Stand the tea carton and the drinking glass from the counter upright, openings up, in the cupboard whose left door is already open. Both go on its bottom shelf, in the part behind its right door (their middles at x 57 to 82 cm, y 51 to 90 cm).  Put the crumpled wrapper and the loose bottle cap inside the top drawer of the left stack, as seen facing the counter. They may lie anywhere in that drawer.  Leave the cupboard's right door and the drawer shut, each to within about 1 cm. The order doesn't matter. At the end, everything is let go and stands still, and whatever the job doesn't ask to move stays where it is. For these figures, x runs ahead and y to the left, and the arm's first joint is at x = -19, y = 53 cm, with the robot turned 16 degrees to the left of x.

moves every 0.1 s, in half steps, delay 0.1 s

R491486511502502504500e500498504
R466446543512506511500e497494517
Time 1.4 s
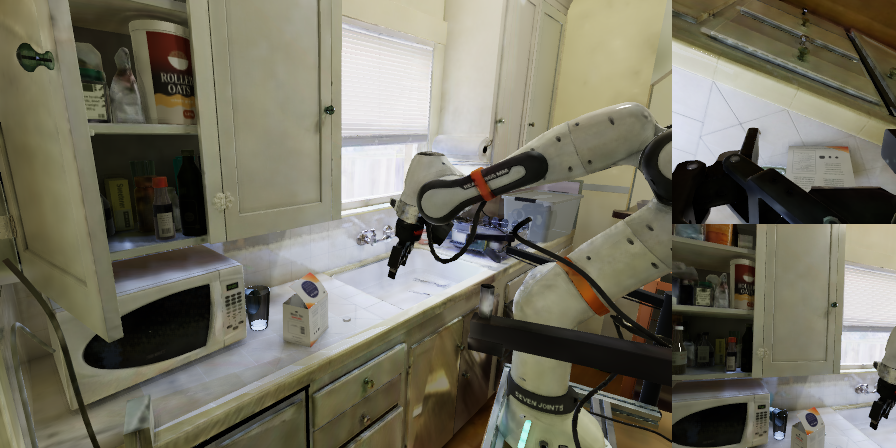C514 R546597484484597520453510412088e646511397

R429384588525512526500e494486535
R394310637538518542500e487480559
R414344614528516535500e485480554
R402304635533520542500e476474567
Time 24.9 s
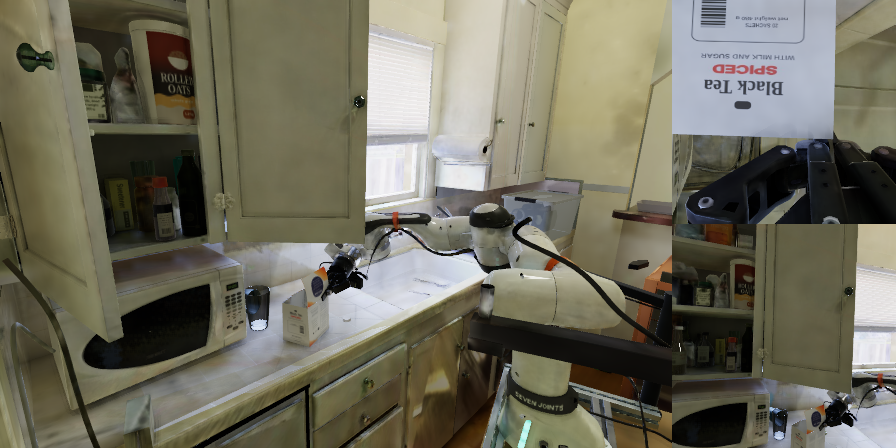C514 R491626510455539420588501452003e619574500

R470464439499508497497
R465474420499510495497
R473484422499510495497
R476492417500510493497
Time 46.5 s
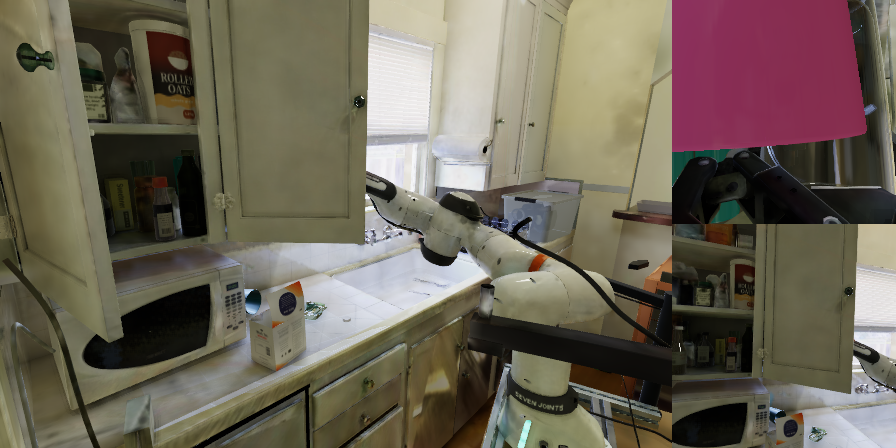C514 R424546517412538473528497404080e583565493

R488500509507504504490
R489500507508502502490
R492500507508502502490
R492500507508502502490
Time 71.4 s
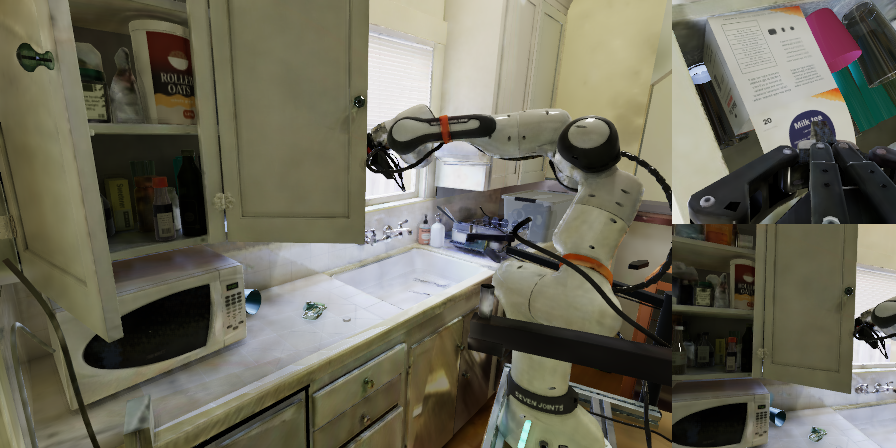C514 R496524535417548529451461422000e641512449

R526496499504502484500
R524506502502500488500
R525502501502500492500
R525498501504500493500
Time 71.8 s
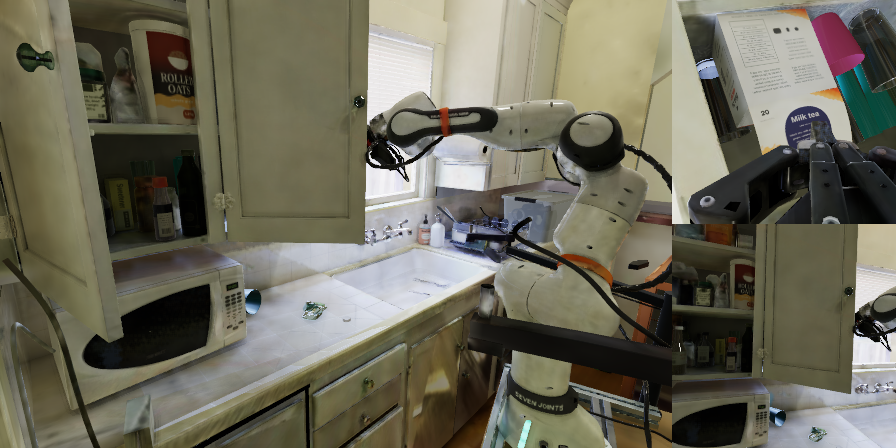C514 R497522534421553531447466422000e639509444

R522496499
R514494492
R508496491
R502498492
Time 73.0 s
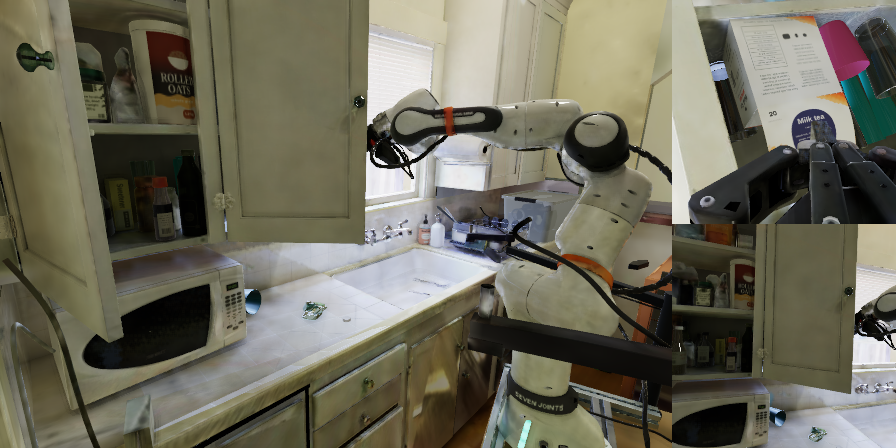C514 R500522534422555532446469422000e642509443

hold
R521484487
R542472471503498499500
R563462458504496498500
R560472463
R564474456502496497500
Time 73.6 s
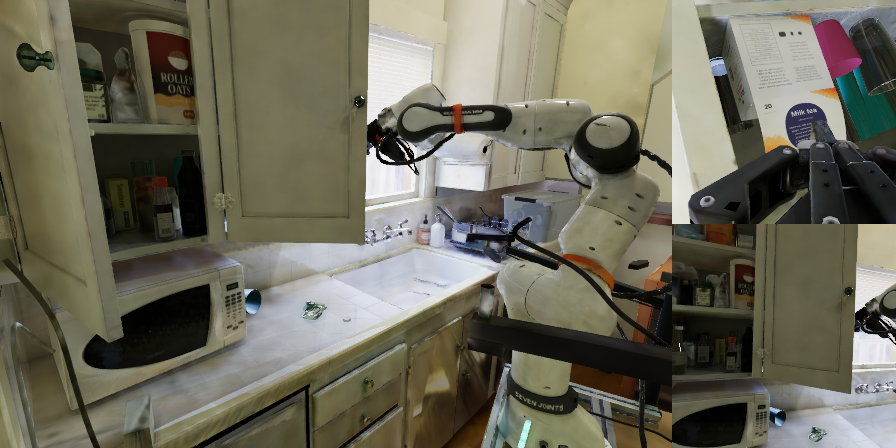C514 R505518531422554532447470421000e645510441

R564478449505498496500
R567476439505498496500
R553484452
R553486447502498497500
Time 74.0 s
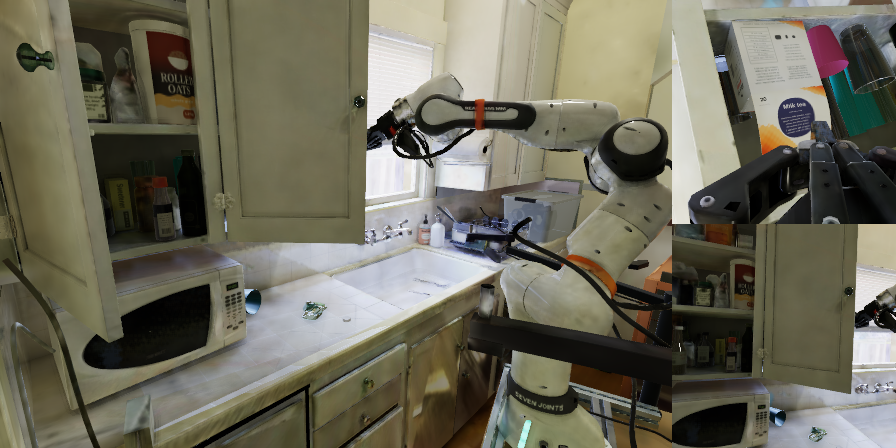C514 R513512524422554533447473419000e654513436

R553488443503500495500
R557484433505500496500
R547490446e546528469
R545492441504500498500e547532467
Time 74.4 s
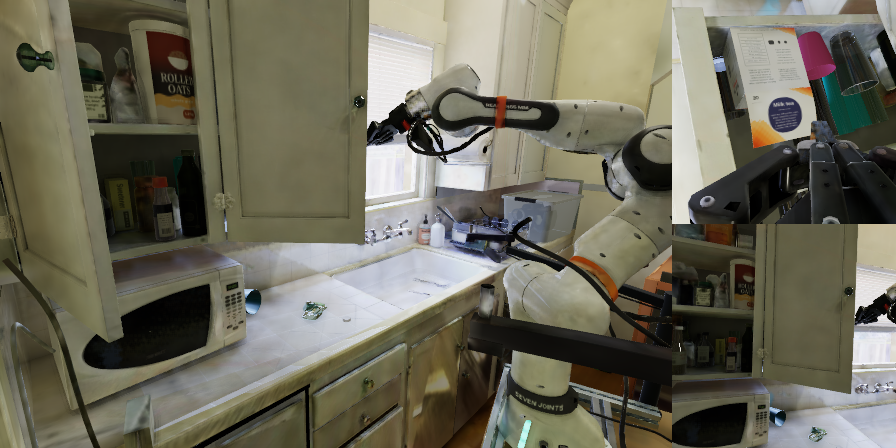C514 R520508515423553534447476419000e661517430

R544496435504500498500
R546494423504500498500
R539498440
R537498436504502498500
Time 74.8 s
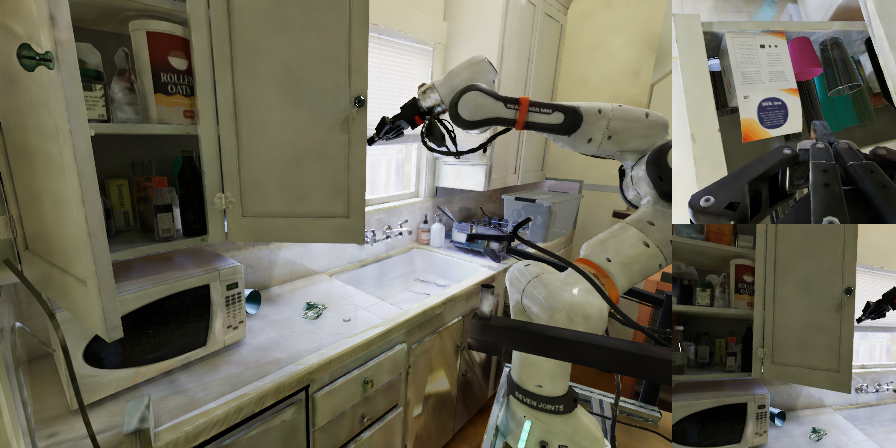C514 R526505505422552535448478418000e667521425

R534502432504504498500
R534502420505504496500
R527504437504504498500
R523504435505506499500
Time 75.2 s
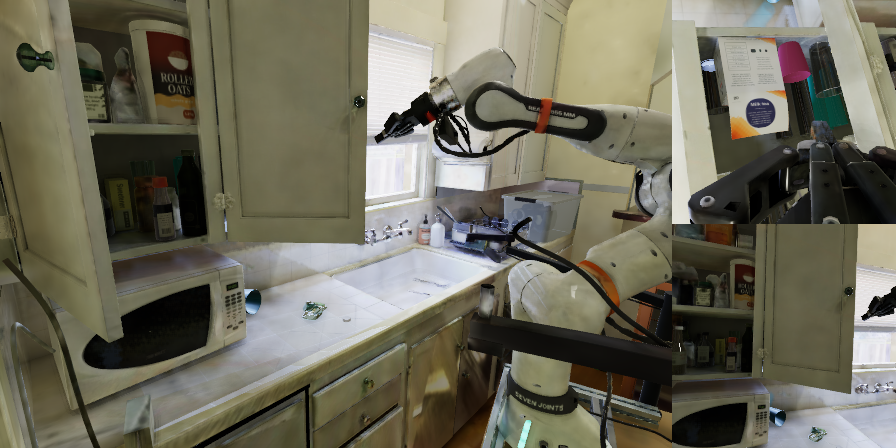C514 R530503494423551537447481417000e672526419

R519504430508506498500
R514502423508506498500e523530460
R501502427511508497500e512520459
R489502434514510499500
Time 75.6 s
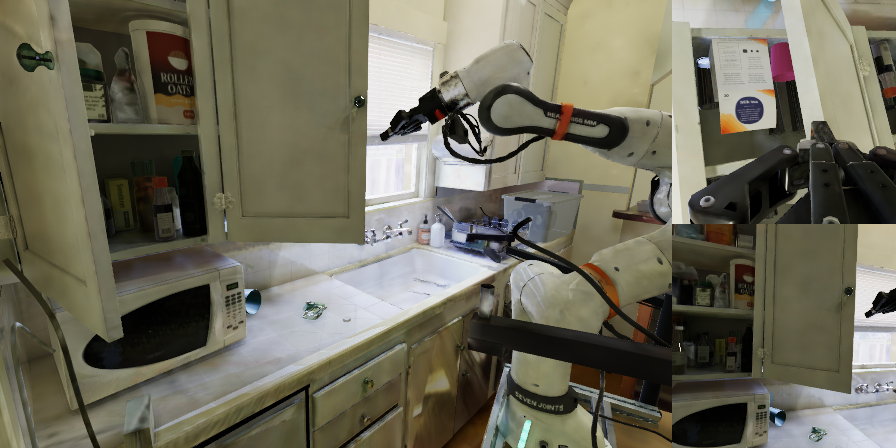C514 R532502482423549541445485418000e675529412

R459506458517514498500
R433508480522516499500
R438506499516512500500
R423506522517512498500
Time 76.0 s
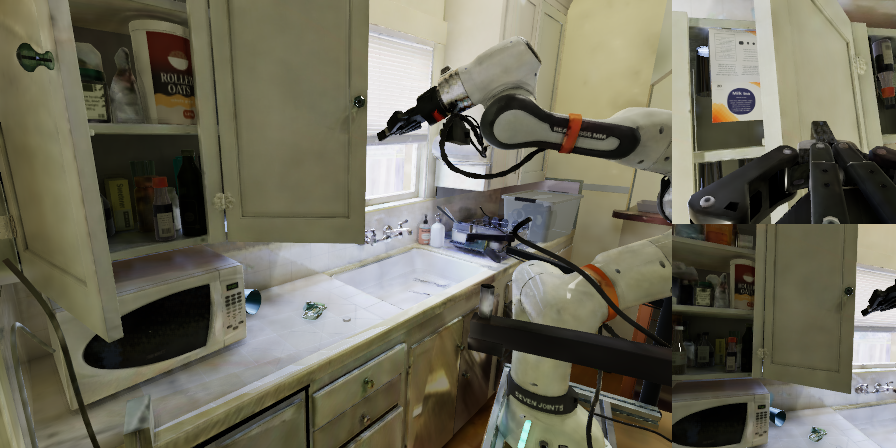C514 R526503472427545551440494420000e674529406

R415502536517512498500
R430498566513510501500
R449498589507506500500
R471492592
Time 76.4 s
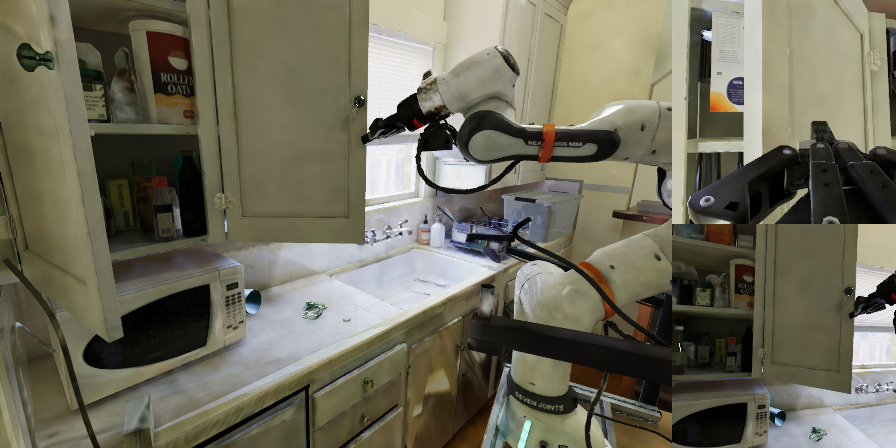C514 R518505477430542558437500423000e667522403

R485484599
R489482604
R489484611503496499500e469466558
R488486593e474472554
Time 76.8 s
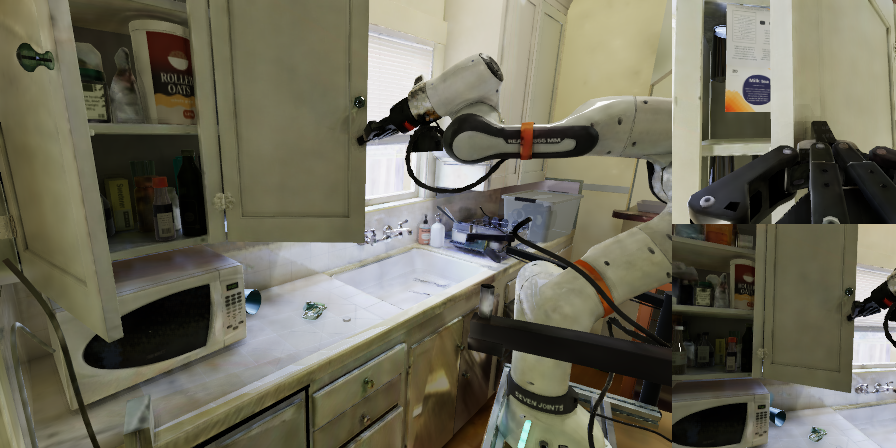C514 R518505488430542558436499424000e663519405

R480486592503494499500
R474486593503492499500
R471486603503492499500
R474488586503494499500
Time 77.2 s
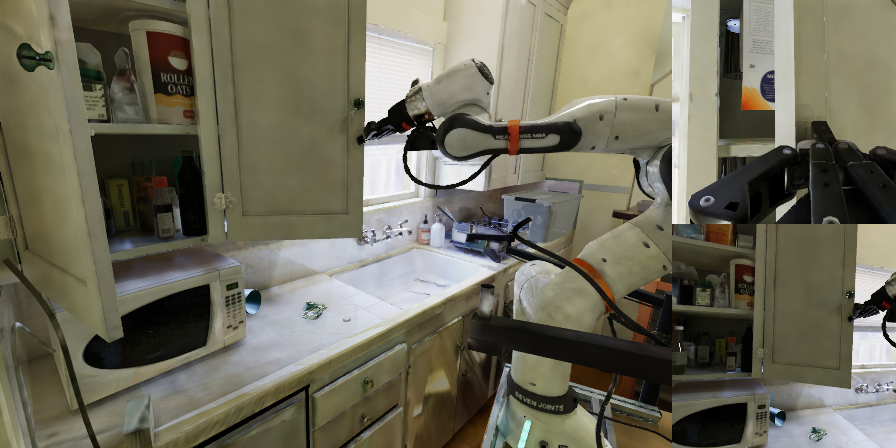C514 R518504500429542557437499423000e661516412

R469488591
R464488595
R461488604503494499500
R463488589502494501500
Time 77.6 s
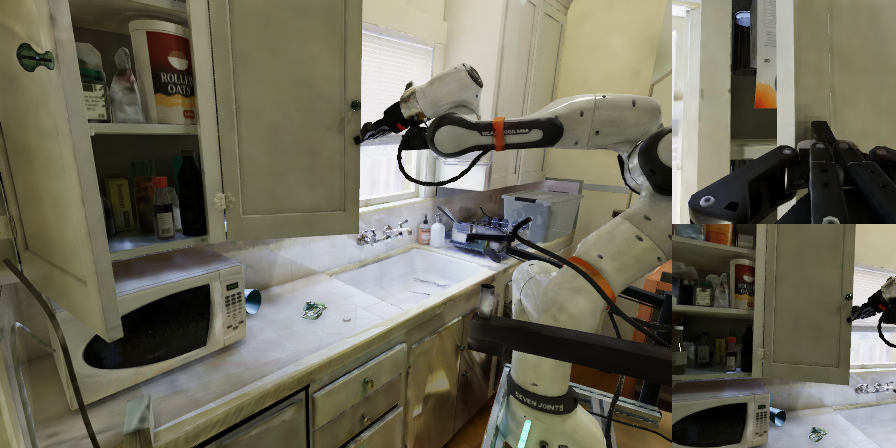C514 R516505512429542557437500422000e657513418

R459488592502494501500
R455488594
R450488603503494499500
R456488585
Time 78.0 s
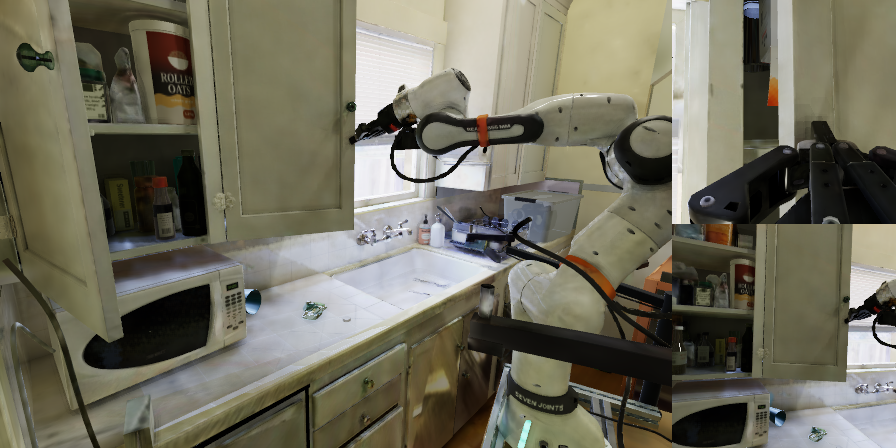C514 R513505523428542555439499421000e652510426

R449486589
R446486591
R443486596504496500500e423484566
R436486599504496500500e417486568
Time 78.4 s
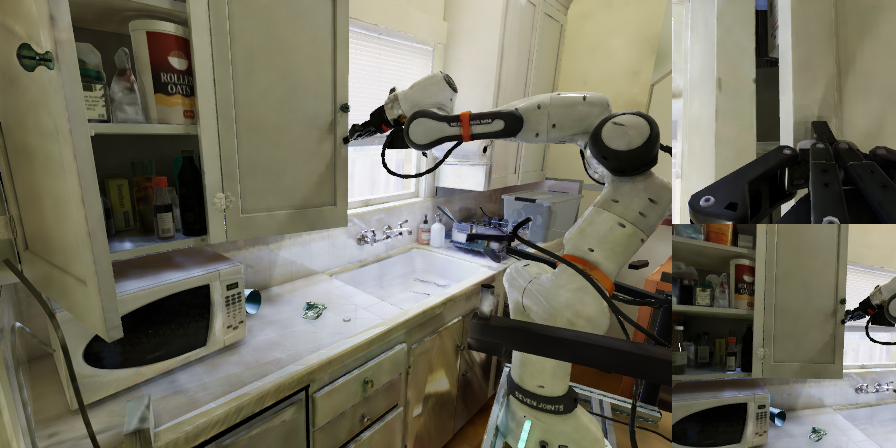C514 R508505534427542554440499420000e645508433

R434486598504496500500
R439482587506498501500
R445480577507498500500
R453478563507500500500
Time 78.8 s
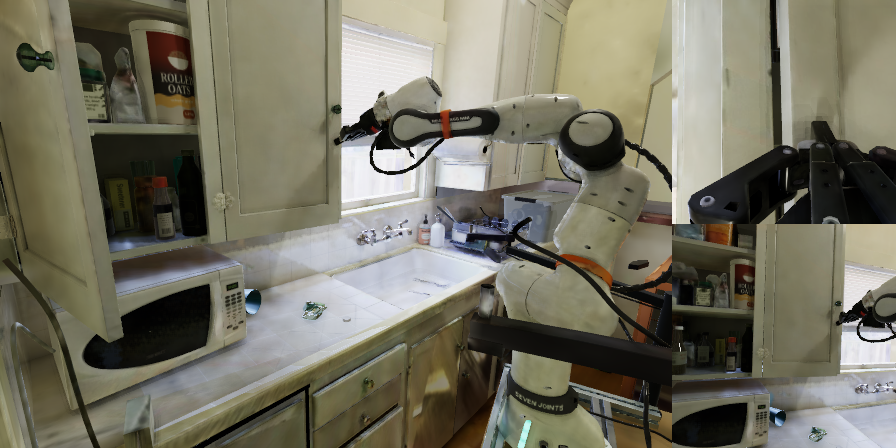C514 R501506545426542552442498418000e637508443

R460478553507500500500
R471478539507500500500
R480480528507500500500
R486480520507500500500
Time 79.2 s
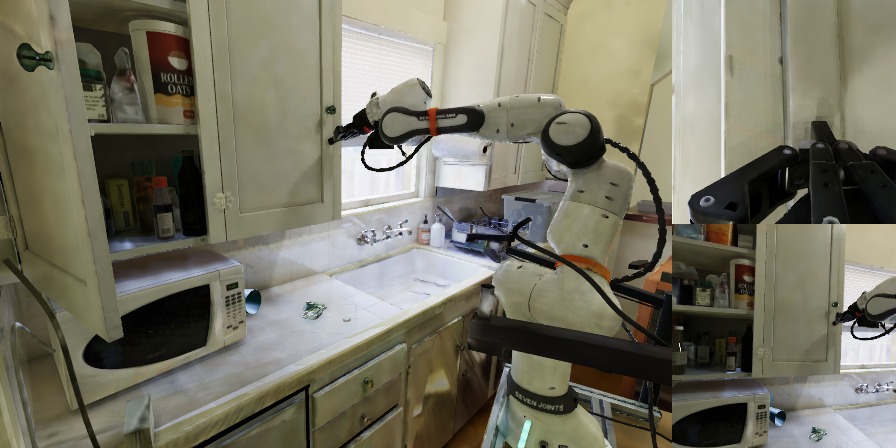C514 R497505551425542551442498418000e631507446

R489482515507500500500
R509474501
R524468491
R536466481
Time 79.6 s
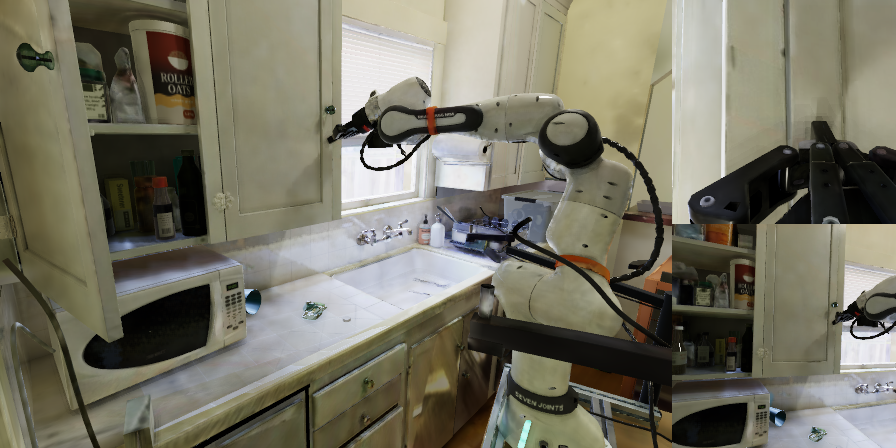C514 R497504551425542552442499418000e630507446

R532476481
R533488479
R529496477
R529498477
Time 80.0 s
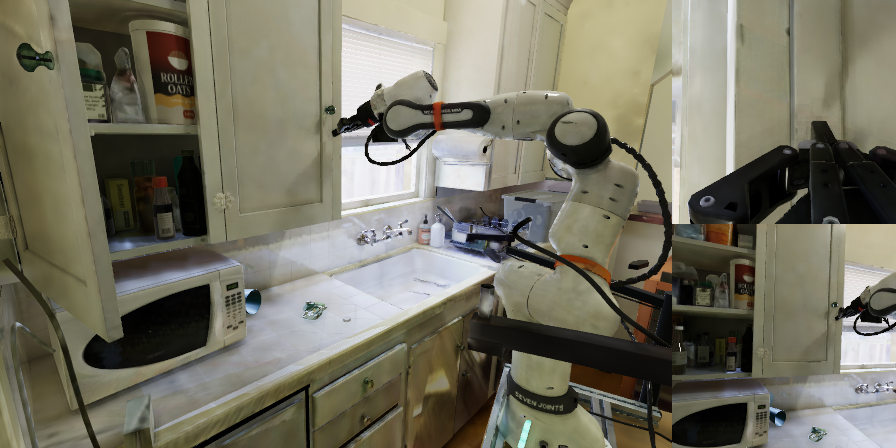C514 R501499550425539553442500419000e633507444

R527498476
R525500480
R524500482
R523502481
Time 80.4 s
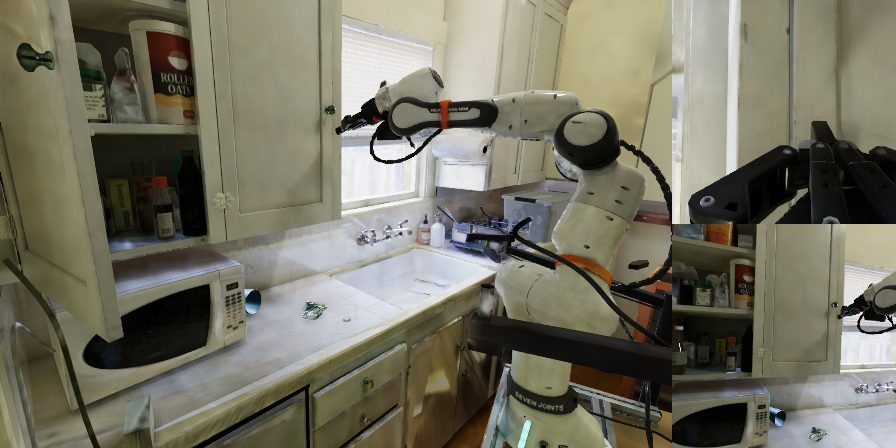C514 R503497548425539553443501418000e636507443

R523502481
R519504483
R514506487
R510508490
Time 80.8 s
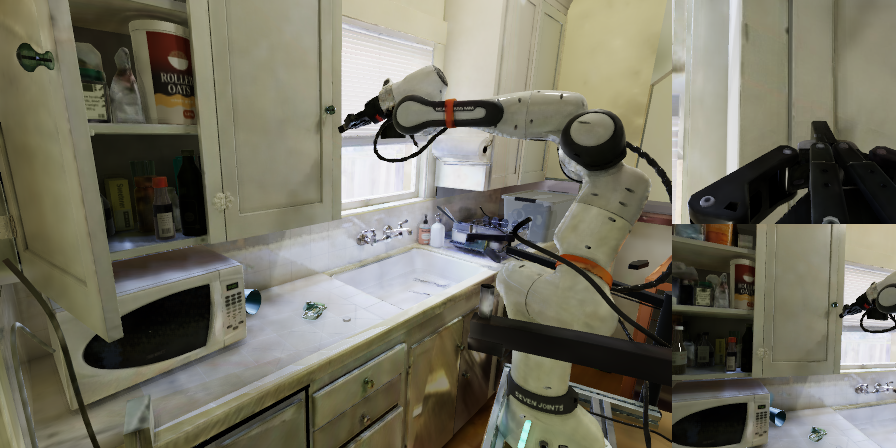C514 R505496546425539553443501418000e638508442

R508508493
R508508493
R507506495
R505504496
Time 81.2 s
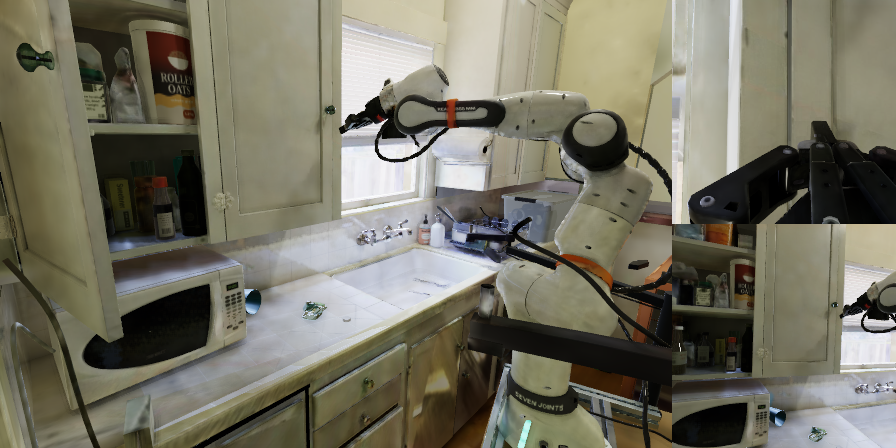C514 R506496545425540553443501418000e639508441

R503502499
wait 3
R498508499498500499500e499500502
R497534498493500496500e503502506
R494572494487502490500e508508514
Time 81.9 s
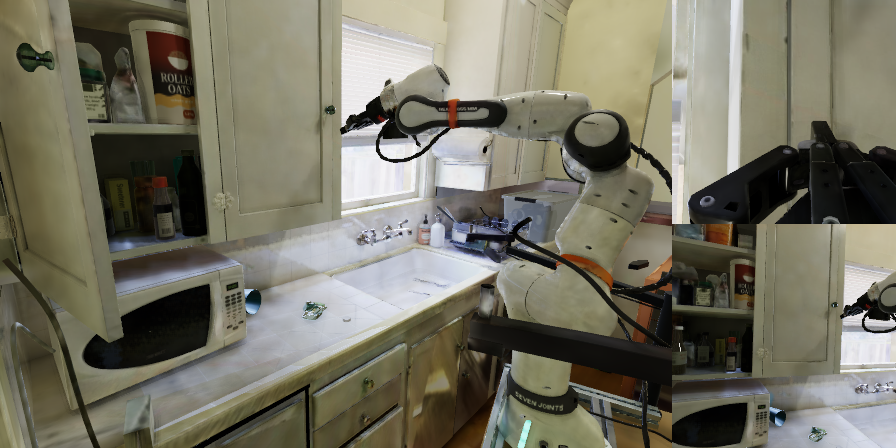C514 R507498545426542553442500418000e640508441

R494618490479502484500e514514524
R494662483471502479500e520520537
R494702471465504473500e527528550
R497734457461504468500e530536561
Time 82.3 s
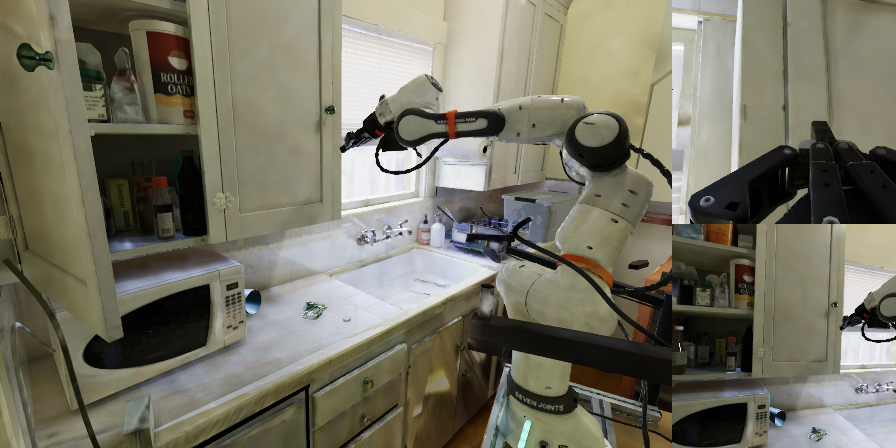C514 R507516543433555550440499420000e641509443

R503760439458506464500e533544572
R510778423459508463500e532550581
R505694438470504476500e526542563
R512700426474506473500e522548570
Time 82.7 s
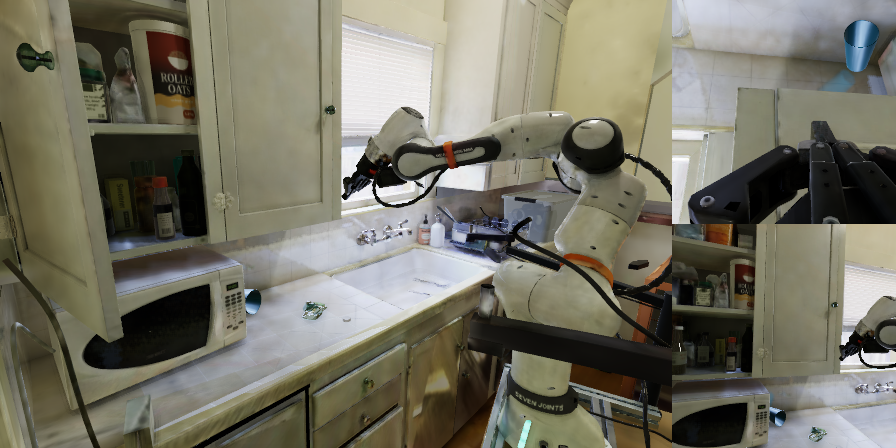C514 R510560535452578540433497425000e644514452

R525718415475508467500e518554577
R535754395477512459500e511564589
R520690412482506471500e508554574
R523688403485506473500e504560578
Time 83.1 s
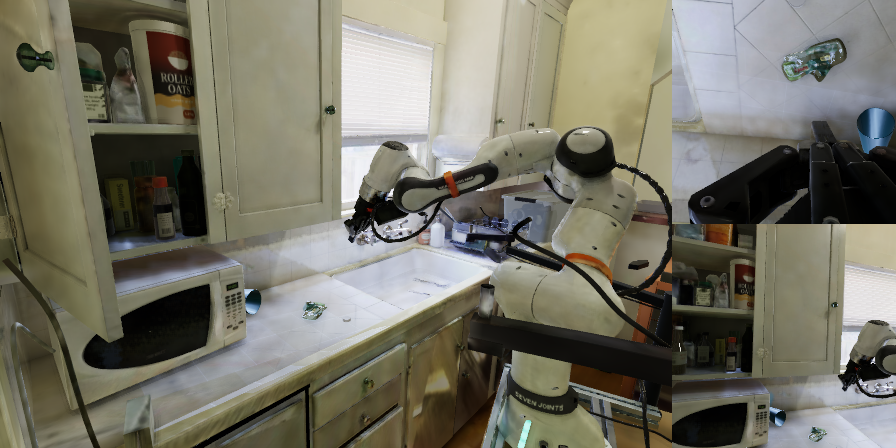C514 R515589525470589536429504430000e646519460

R533688399492506470500e497566581
R543706384498508467500e489574591
R541706372504506470500e482582596
R536688369508502477500e476586594
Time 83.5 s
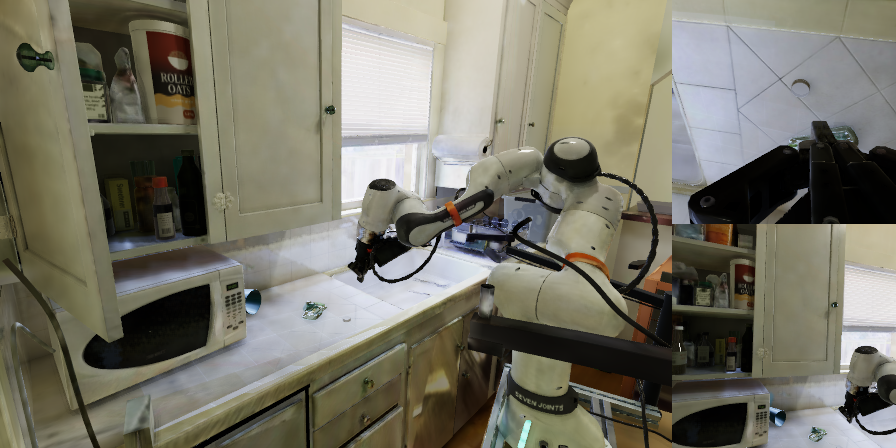C514 R524621509492592538427521435000e644528471

R532662376511500485500e474586586
R527636384512498491500e471584578
R522612393512498495500e472580569
R514590402509496501500e470574561
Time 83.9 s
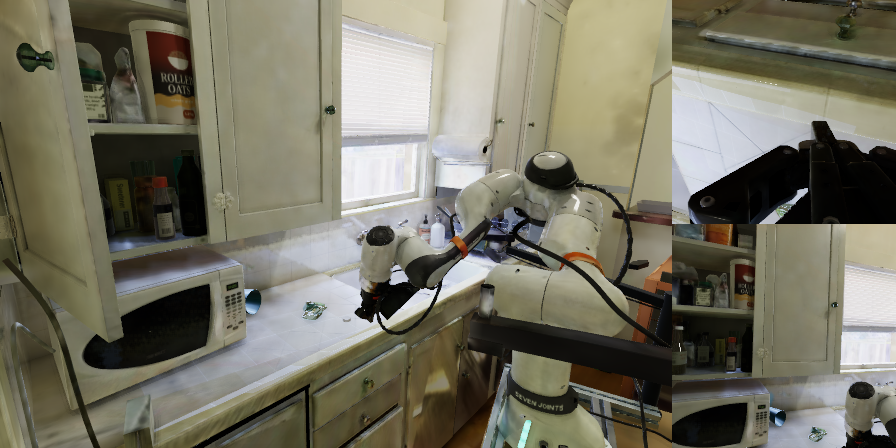C514 R529641495500589546429532438000e640536481

R509572415508496502500e471564550
R507556432505496503500e477554540
R505542452e483542530
R502530469e488530521
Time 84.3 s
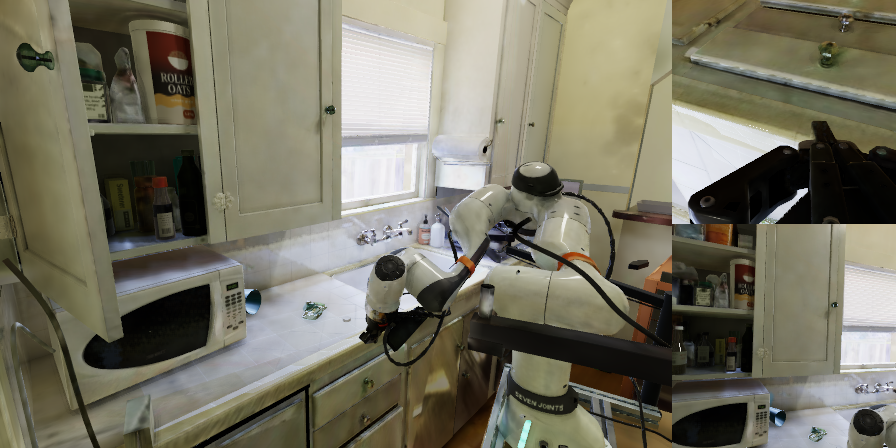C514 R531650484497585553429536439000e637543487

R501522482
R501518487495500497500
R501518487495498497500
R501518487495498497500
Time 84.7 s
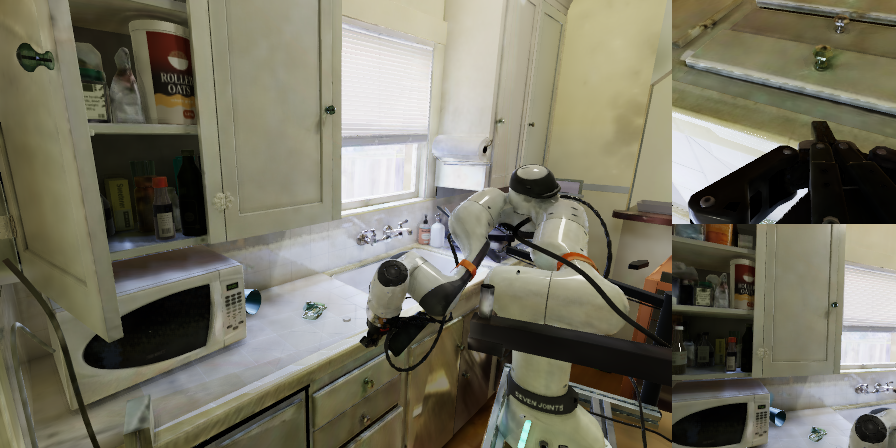C514 R531651482497584554428535440000e636545488

R501518487495498497500
R500516488495498497500
R500512493
R499506497
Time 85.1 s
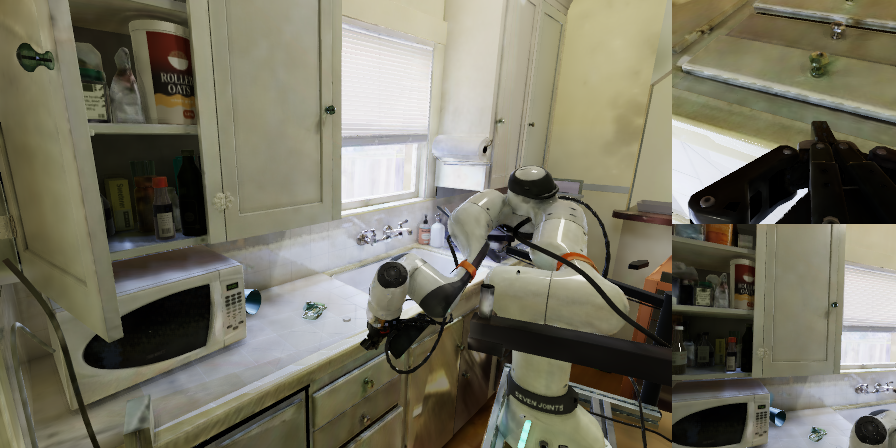C514 R532653481497586552429535439000e635546489

hold
R498498503
R497498505
R498498503
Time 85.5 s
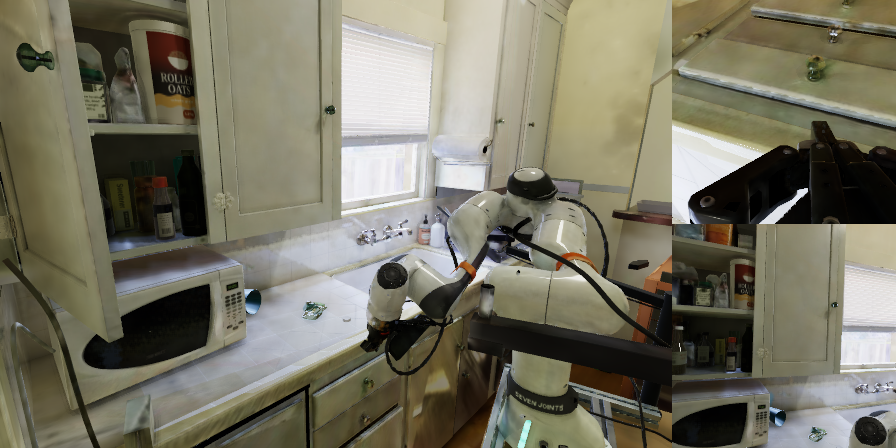C514 R532653480497586551429534439000e635546489

hold
hold
hold
hold
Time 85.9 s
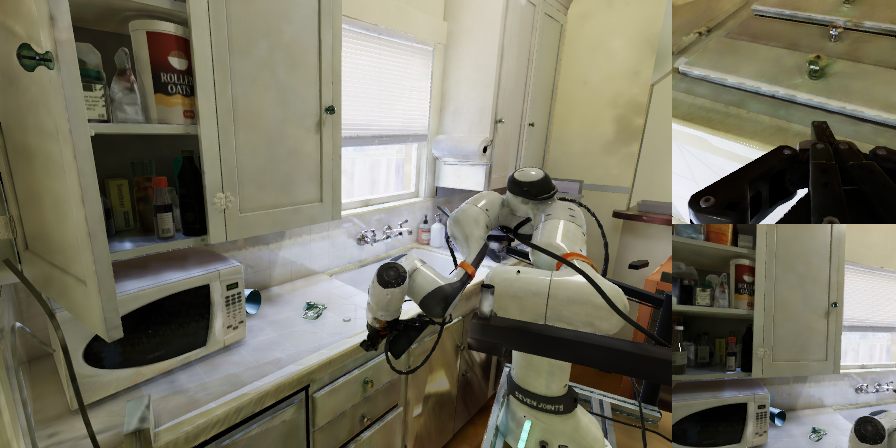C514 R531653481497586551429535438000e635547489

R500528507502500501529
R501558514503500499529
R500578516504500500525
R496588519503500502539
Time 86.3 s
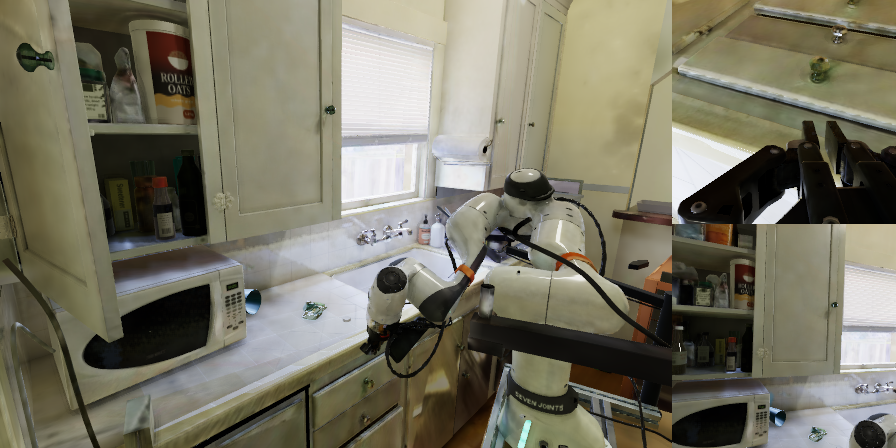C514 R532657482498585553430537438018e634548490

R492590518501500505529
R490586517500502507519
R488588521500502507510
R489588524500502507500
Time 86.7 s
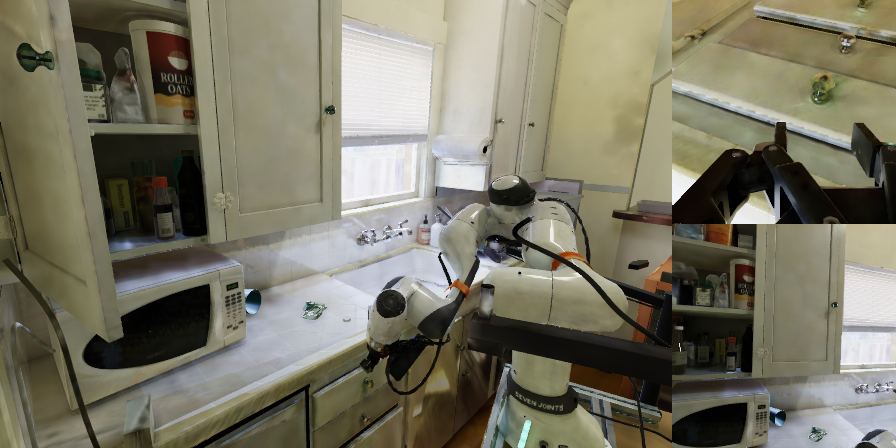C514 R533671486498583555432540439052e627553494

R486586524500502507500
R487586527498502508500
R485588530498502508500
R486576529498502508500
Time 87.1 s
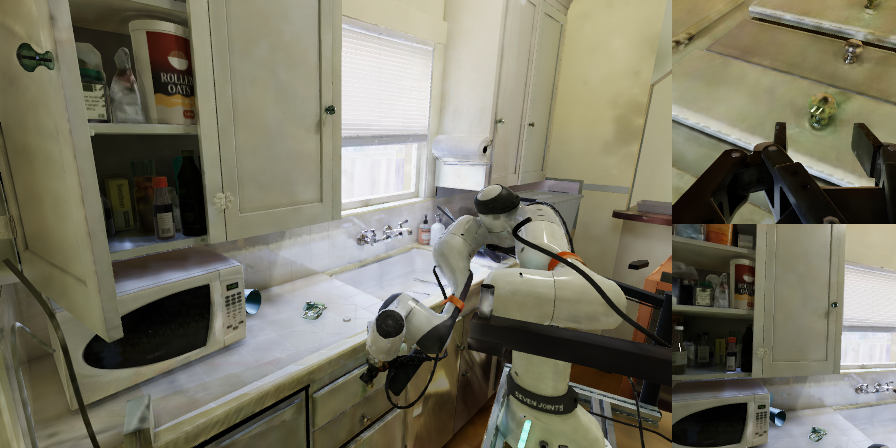C514 R533685491498582557432541439052e622560497

R484568528498504508500
R483560530495504509500
R482548527495504509500
R483540525495502509500
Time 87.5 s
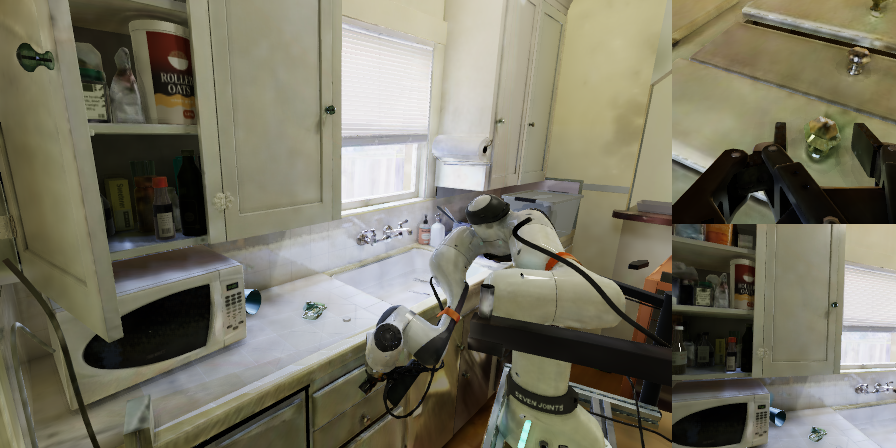C514 R533694494498582558432541439052e620566499

R486524517498502508500
R486512508498502508500
R486502504498500508460
R487498502498500508460
